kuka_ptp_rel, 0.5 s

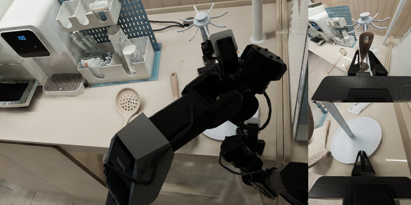R joints 53 159 -86 -37 -30 39, 435 91 23, 85 25 -46, 12 -95 -30, 0. L joints -42 125 -115 37 63 -36, 436 127 365, 83 47 -30, 45 -88 -14, 23. Camera -5 4 871, 50 36 -79, 22 -93 -29

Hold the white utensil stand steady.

R: PTP_REL {A1 -0.06, A2 -0.14, A3 0.13, A4 -0.01, A5 0.22, A6 0.26}
L: PTP_REL {A1 1.73, A2 0.50, A3 1.35, A4 -4.11, A5 -1.22, A6 2.59}
L: GRIP(0.0)
